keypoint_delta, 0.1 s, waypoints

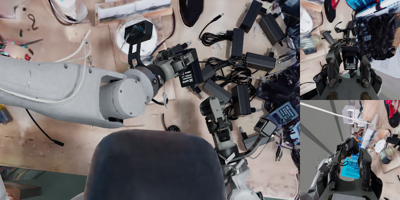R 146 1044 178, -27 -20 94, 1 98 21, 51. L 79 1033 281, 58 61 54, 70 -71 4, 53. Camera 1280, 0 99 17, 100 0 0

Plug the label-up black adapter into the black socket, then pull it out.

R498500500514504504487494495 L518492496470525503530467505
